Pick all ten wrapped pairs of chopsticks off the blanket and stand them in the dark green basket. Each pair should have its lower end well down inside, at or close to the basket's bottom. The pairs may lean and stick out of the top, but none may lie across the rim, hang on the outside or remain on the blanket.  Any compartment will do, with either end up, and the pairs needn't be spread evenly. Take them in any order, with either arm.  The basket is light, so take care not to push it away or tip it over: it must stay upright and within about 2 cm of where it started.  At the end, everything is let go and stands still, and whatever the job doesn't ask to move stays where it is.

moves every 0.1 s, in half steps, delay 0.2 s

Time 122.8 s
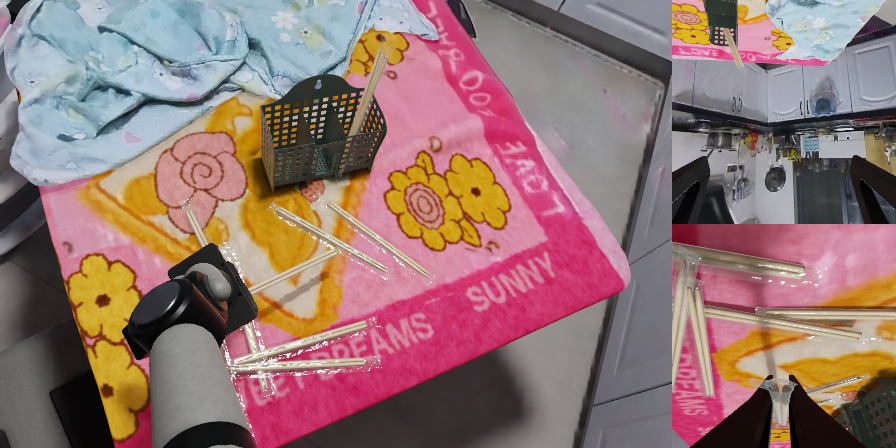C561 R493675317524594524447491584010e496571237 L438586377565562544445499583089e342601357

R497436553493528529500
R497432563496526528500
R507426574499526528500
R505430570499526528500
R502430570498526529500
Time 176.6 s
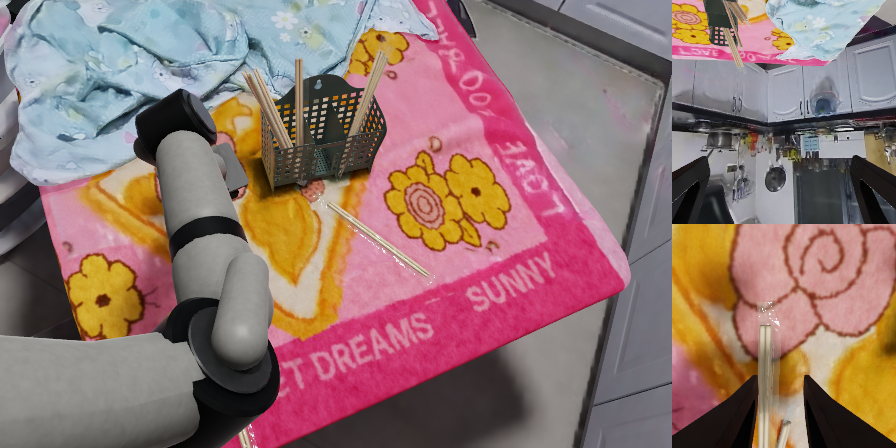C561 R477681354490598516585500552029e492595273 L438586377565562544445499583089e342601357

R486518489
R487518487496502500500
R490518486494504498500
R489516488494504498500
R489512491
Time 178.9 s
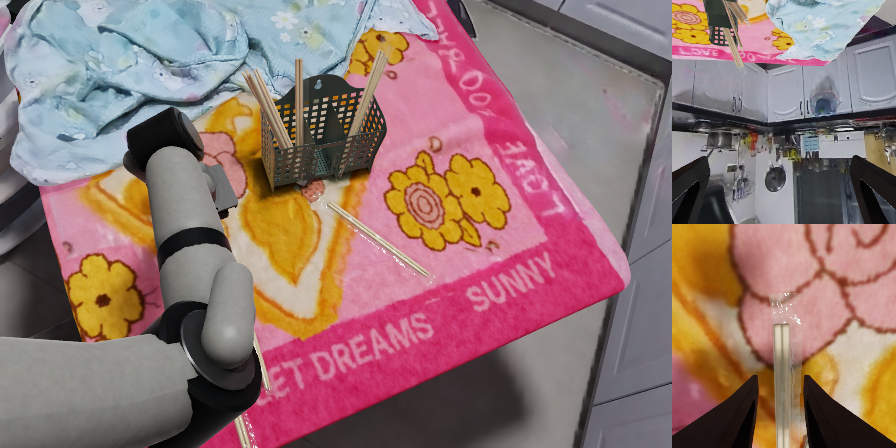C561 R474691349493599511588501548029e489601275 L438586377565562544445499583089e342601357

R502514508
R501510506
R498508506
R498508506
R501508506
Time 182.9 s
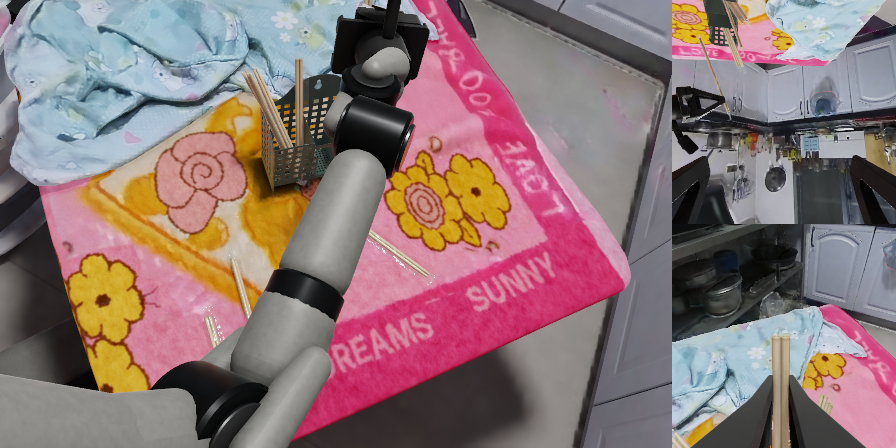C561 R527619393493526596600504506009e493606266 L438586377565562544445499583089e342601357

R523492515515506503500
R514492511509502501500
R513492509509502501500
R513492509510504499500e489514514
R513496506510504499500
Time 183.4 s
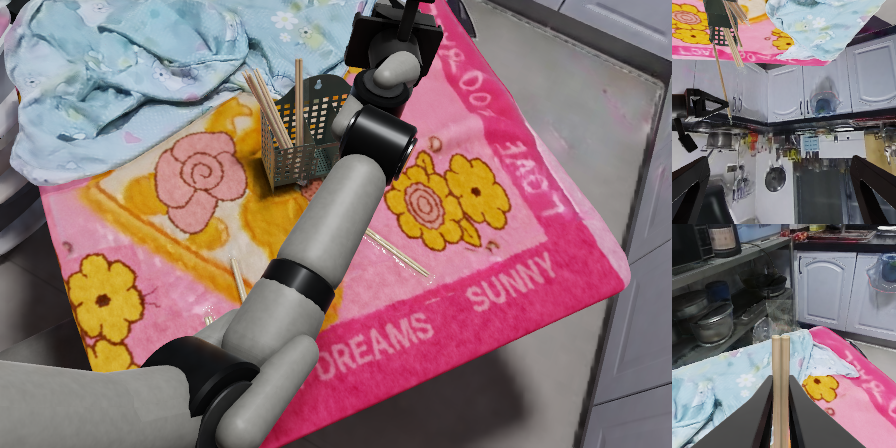C561 R532618397497515599600507502009e490609271 L438586377565562544445499583089e342601357

R507500507509502501500
R510498507507502500500
R513494506507504500500
R511494505507504500500
R508496503
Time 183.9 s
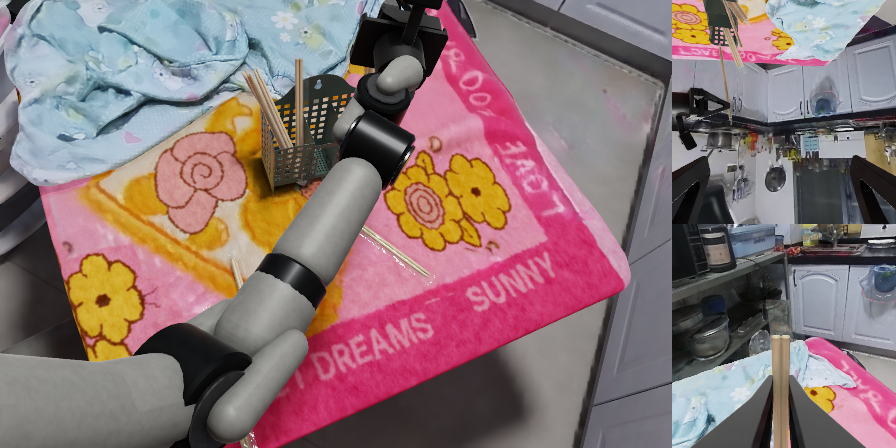C561 R535618398500508600600509499009e488611274 L438586377565562544445499583089e342601357

R507498500
R506494499
R504494500
R506494499
R504494500
R506494499
R506494499
R506494499
R506494499
R506494499
R503496499
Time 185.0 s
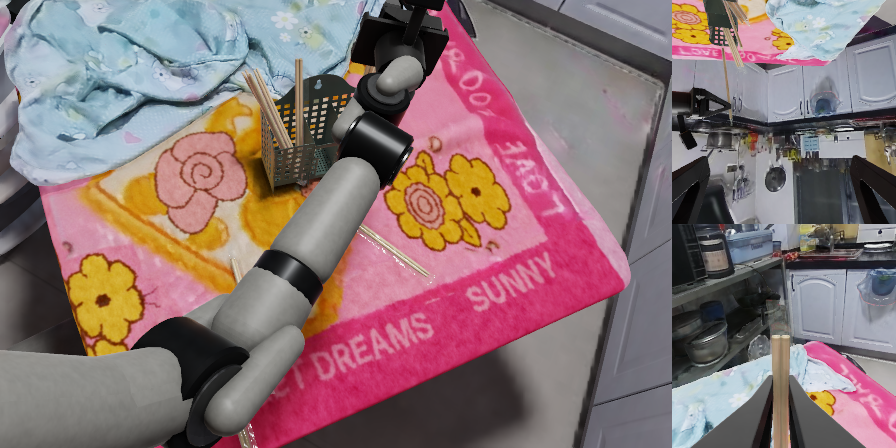C561 R536618399501506600600510498009e488611275 L438586377565562544445499583089e342601357

hold
hold
R498528496497498498509
R498558492492498497500
R498556492491498499500
R494560491
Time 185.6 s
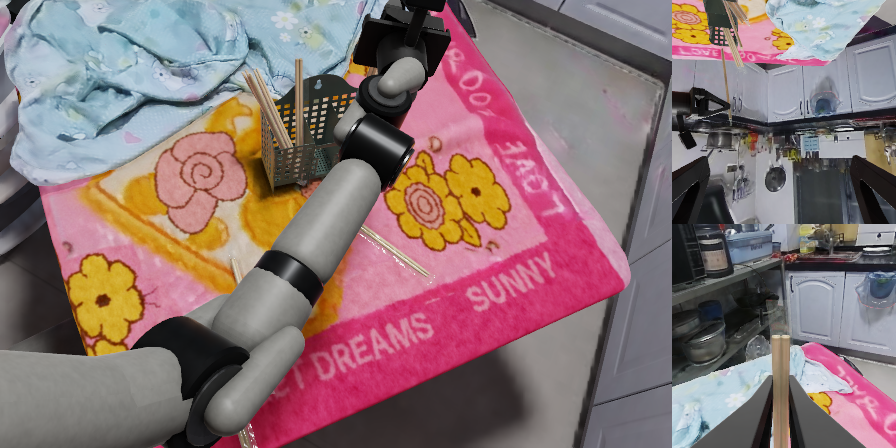C561 R536618399501506600600508498009e488611275 L438586377565562544445499583089e342601357

R490562493
R491578492
R490586489
R492576490502500501500
R494548494
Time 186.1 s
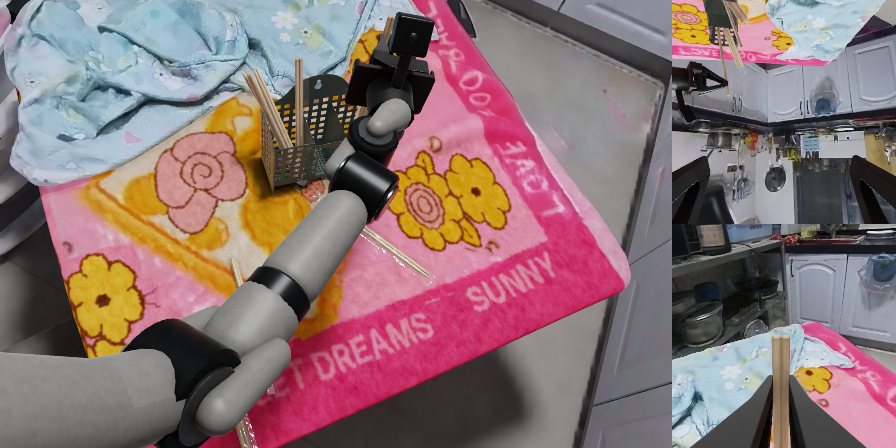C561 R536634396501510600600507499010e486614275 L438586377565562544445499583089e342601357

R494536498
R494528501
R497522501
R497514501
R497502501502500501520
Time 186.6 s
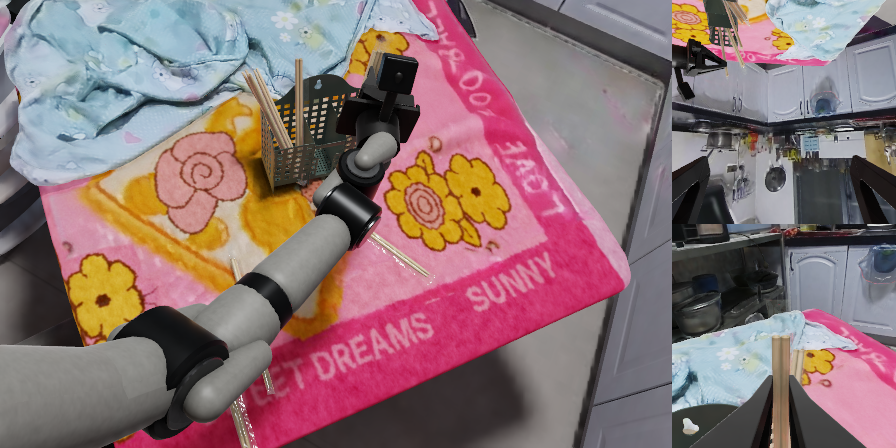C561 R535649395501509600600507498010e483616279 L438586377565562544445499583089e342601357

R497500501502500501520
R498502499500500500513
hold
hold
hold
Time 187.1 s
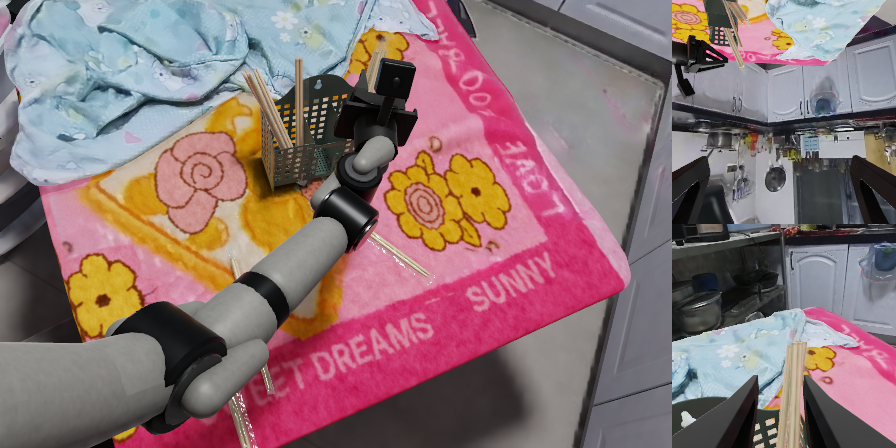C561 R535650395501509600600507498028e482617279 L438586377565562544445499583089e342601357

hold
R498472484496498500500
R497446467491496499500
R494460451478492493500
R495492442466490490500e533486424
R480516439462488489500e529482430
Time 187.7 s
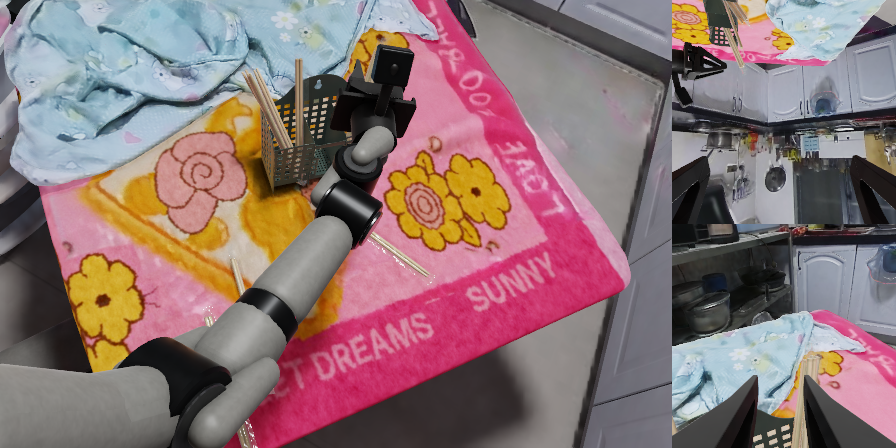C561 R532644393498510599600507502029e484618273 L438586377565562544445499583089e342601357

R468522439463488490500
R464532438462490492500
R469532437465492492500
R482522455476494494500
R478526457477494495500
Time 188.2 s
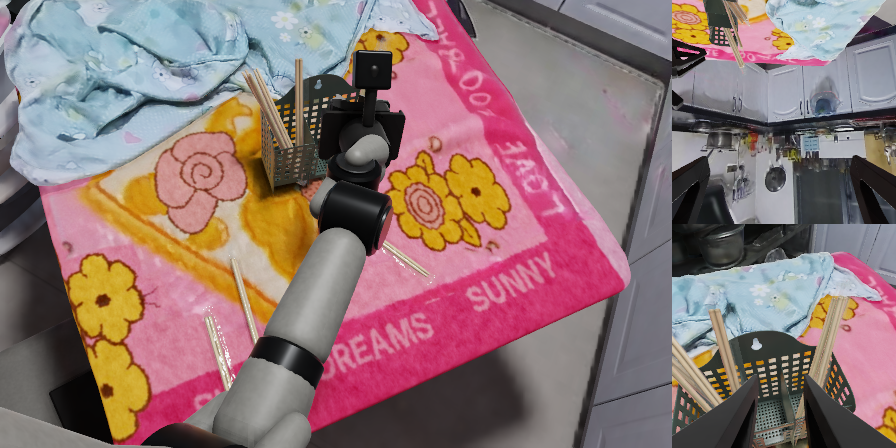C561 R525647379490540591599501510029e491613256 L438586377565562544445499583089e342601357

R471532450473494494500
R467530455474494495500
R474528455476496494500
R471532450474496493500
R468532453476494494500
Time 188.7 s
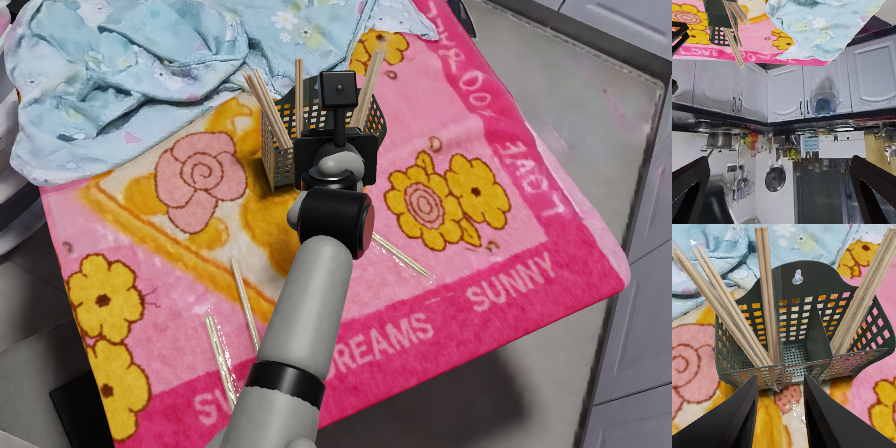C561 R516655367487561578599499517029e493608248 L438586377565562544445499583089e342601357

R472536451474494495500
R472536448471494493500
R472534451474494493500
R473534454475494491500
R473538449473496490500
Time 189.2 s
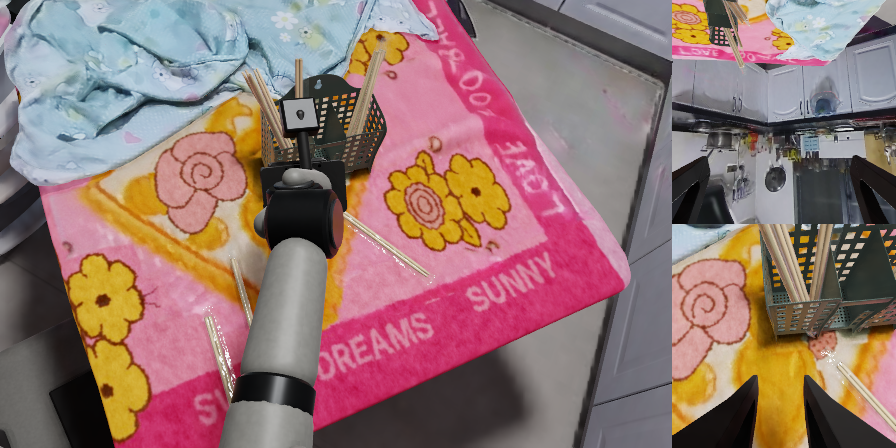C561 R506664355485577562597500523029e495603244 L438586377565562544445499583089e342601357

R474536452475496491500
R474534455475494491500
R477538451472494489500
R477532459475494491500
R479528470479494491500
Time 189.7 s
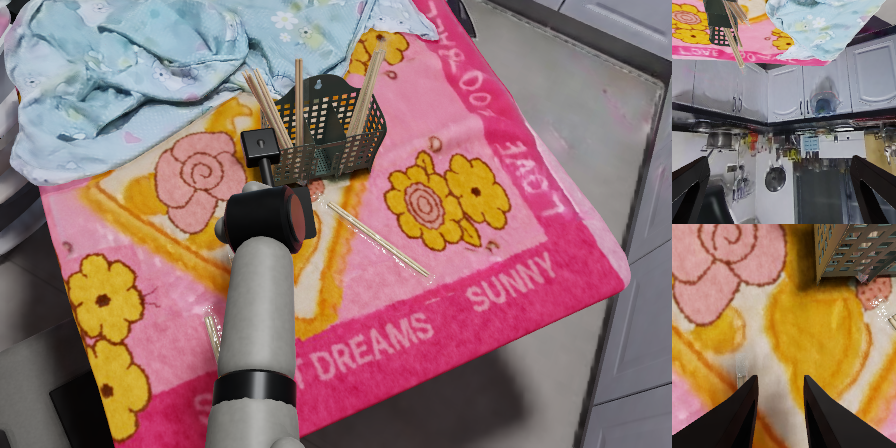C561 R498674343487590542596500528029e495601244 L438586377565562544445499583089e342601357

R488524478480496490500
R490524479481496492500
R492520483485496493500
R499512487490498493500e496506509
R499512490489498495500
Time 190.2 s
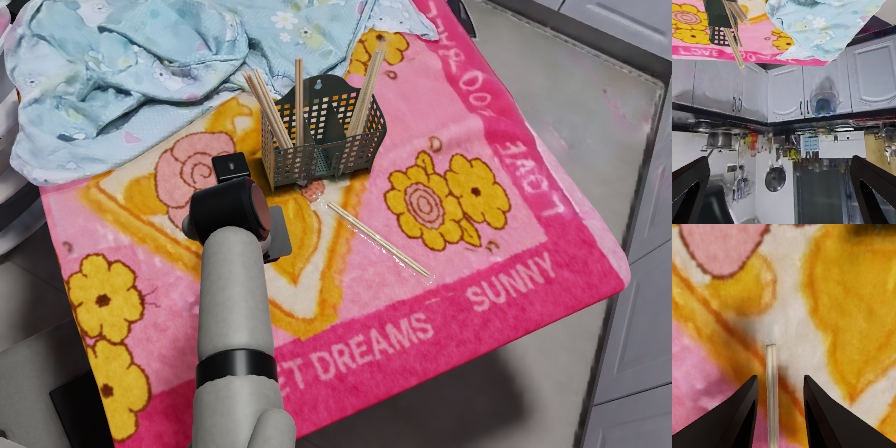C561 R493681336490596527595501532029e495601248 L438586377565562544445499583089e342601357

R498514489489498498500
R495514492492498497500
R499512490491500496500
R500510493493500496500
R500508493493498496500
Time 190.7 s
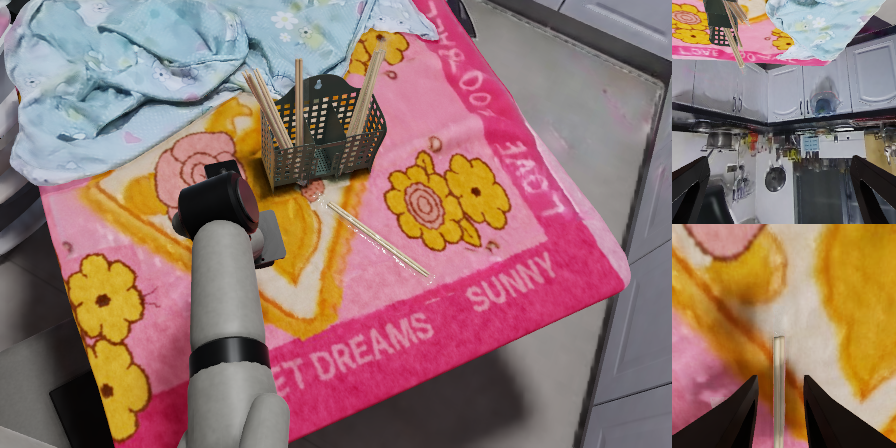C561 R491685333493598519594501534029e494602250 L438586377565562544445499583089e342601357

R500508493493498496500
R504508493493500496500
R507502497
R507500497
R505500496
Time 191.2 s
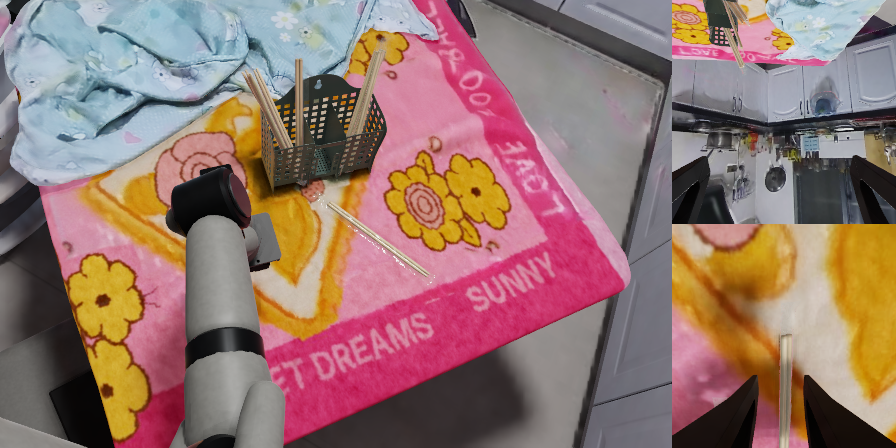C561 R490687333494599515594501534029e494603252 L438586377565562544445499583089e342601357

R505500496
R505500496
R505500496
R505500496
R504500498
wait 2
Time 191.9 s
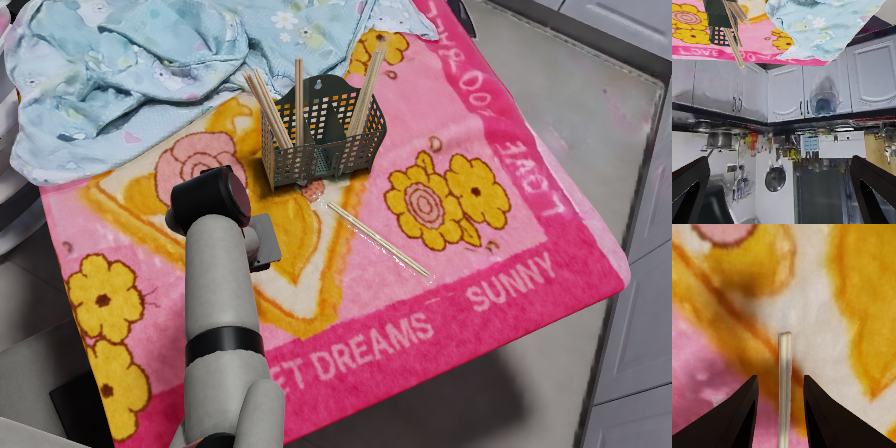C561 R490687332494599514594500534029e494603253 L438586377565562544445499583089e342601357

hold
R504518500
R506536502
R502538501
R490534501
R488524504
R491518503
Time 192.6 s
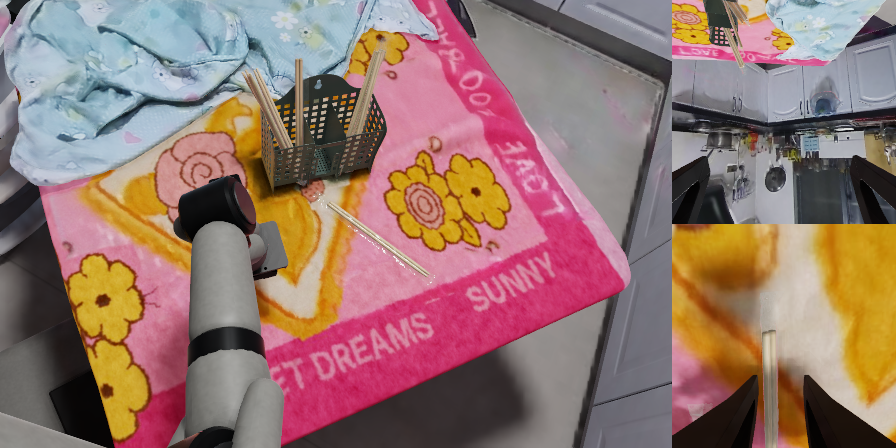C561 R493692332497599513594499534029e493604254 L438586377565562544445499583089e342601357

R491514503
R492512502
R492512502
R492510502
R493508503501498503495
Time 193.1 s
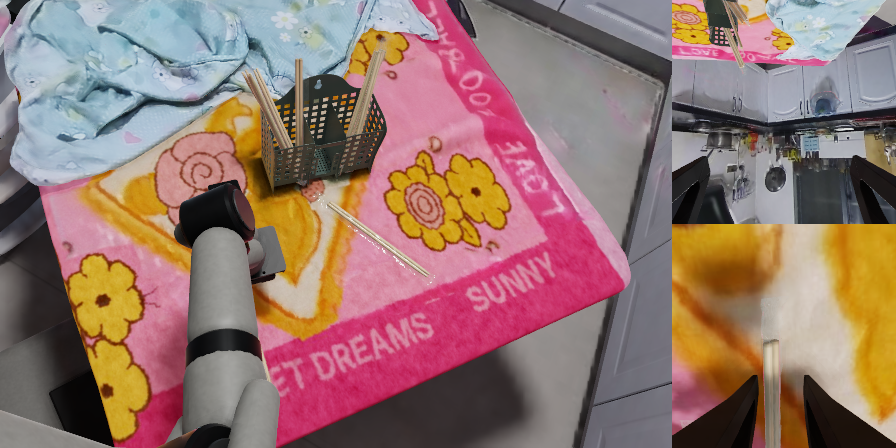C561 R493695332496599513594499534029e492606255 L438586377565562544445499583089e342601357

R493504503501498503495
R493504503502500501495
R493504500501500503492
R493506500501500503495
R493506500501500503492
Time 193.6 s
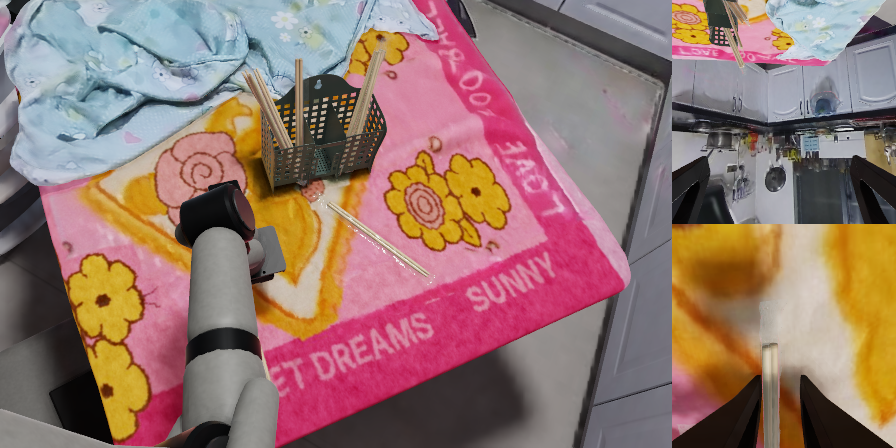C561 R493696332496599513594499534022e492606255 L438586377565562544445499583089e342601357

R493504500501500503492
R491504499501500503493
R491504499501500503495
R491504499501500503495
R491506499500500504495
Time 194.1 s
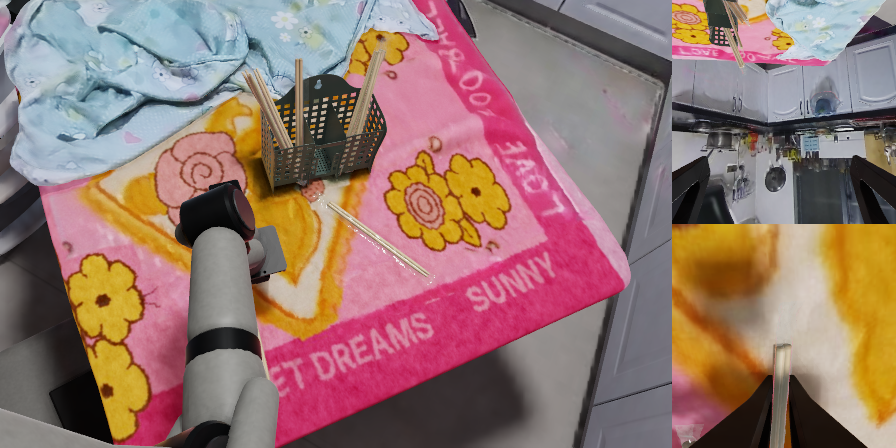C561 R493696332497599513594498534009e492606255 L438586377565562544445499583089e342601357

R489506498500500504495
R491504499501500503495
R491480499501500503506
R491456499
R495432508511496509500
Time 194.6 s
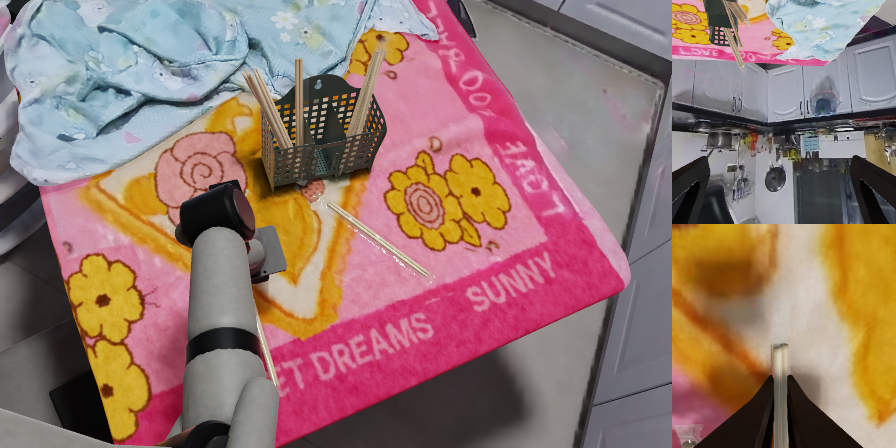C561 R493696332497599513594499534008e492606254 L438586377565562544445499583089e342601357

R510420518521494511500
R516412530532494513500
R517406537533494515500
R511406545534492517500
R513406549533492515500e505486467
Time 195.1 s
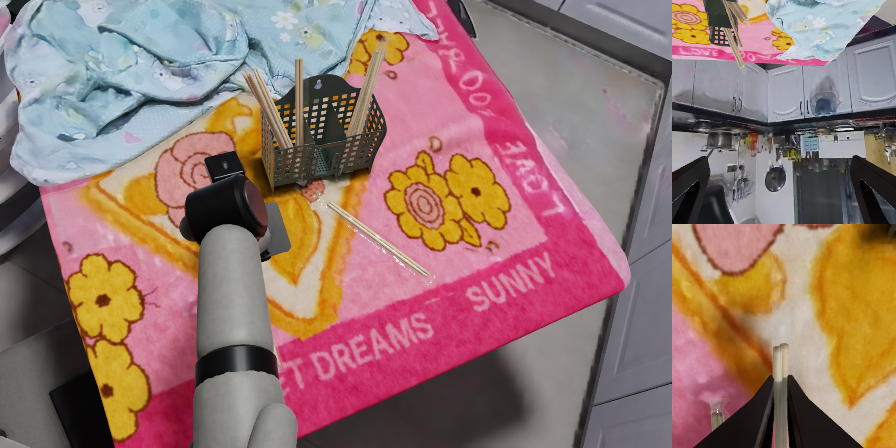C561 R492679337487595528592501539008e495599247 L438586377565562544445499583089e342601357

R513408554533494515500e502496475
R507410555535492516500
R501418553534492517500
R506414554535492516500
R505414558535492516500
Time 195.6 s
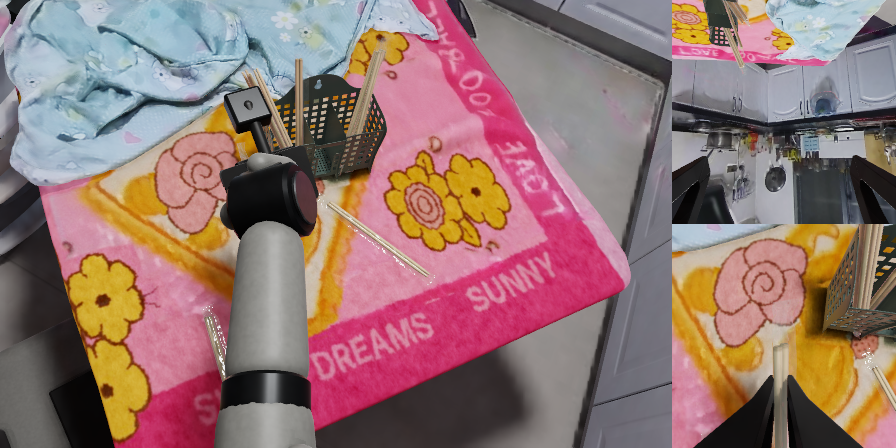C561 R495655351473580553589499545008e497595241 L438586377565562544445499583089e342601357

R505416558535494516500
R504422560534494517500
R500424559536492518500
R501430558537492517500
R502434556537494517500
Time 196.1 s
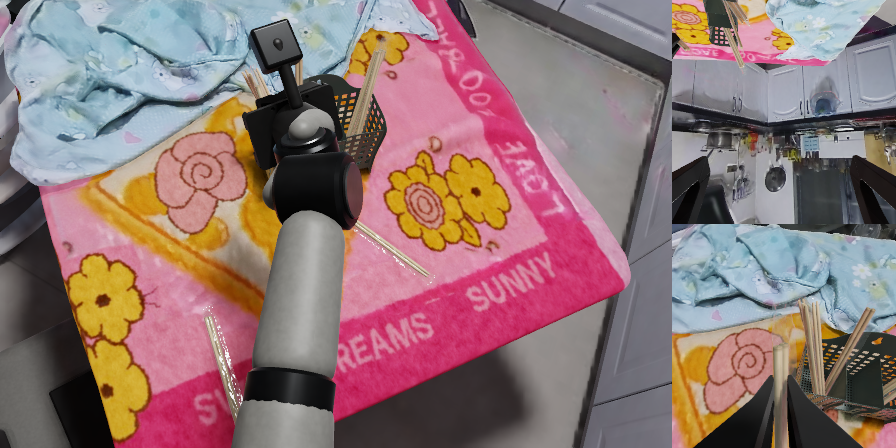C561 R497636363463560571587496549008e497597242 L438586377565562544445499583089e342601357

R502442556536494518500
R500448555536494518500
R498466544531496518500
R495478533523498515500
R499488523518498512500
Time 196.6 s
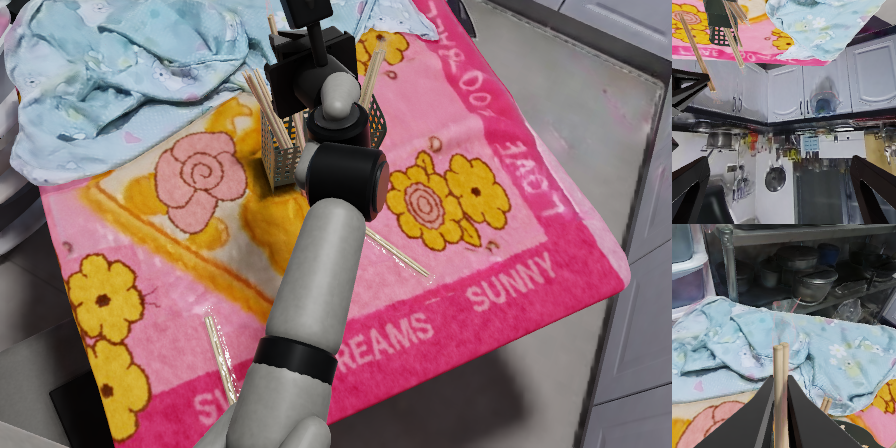C561 R499621378453531583585491552008e495606251 L438586377565562544445499583089e342601357

R501486520516498508500
R501488513511500505500
R501492510509500504500
R503494509509500504500
R503496509508500505500
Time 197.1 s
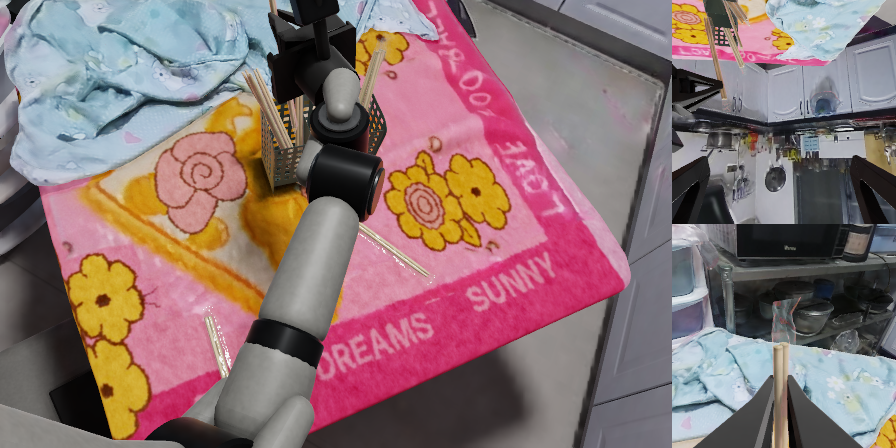C561 R498618384449514585585491552008e491612257 L438586377565562544445499583089e342601357

R501498510508500505500e486520515
R502496511511500505500e485520516
R502498508509500504500
R502498504
R504494500
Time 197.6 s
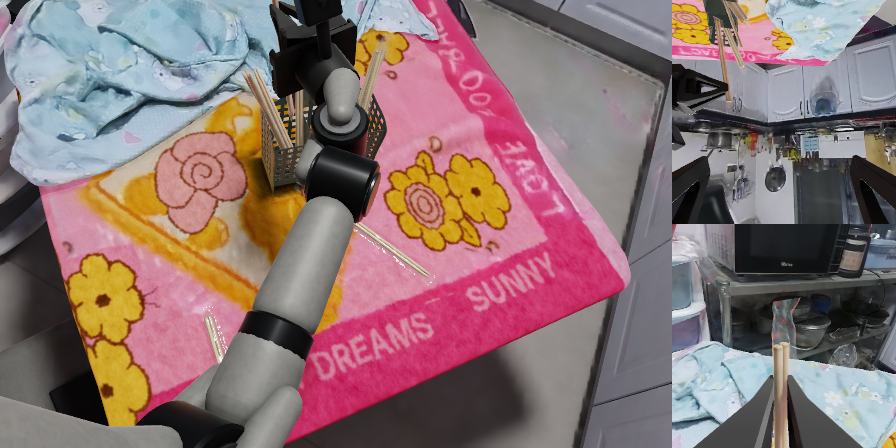C561 R498618387449506586585491551008e489615260 L438586377565562544445499583089e342601357

R506494499
R504496498
R504496498
hold
hold
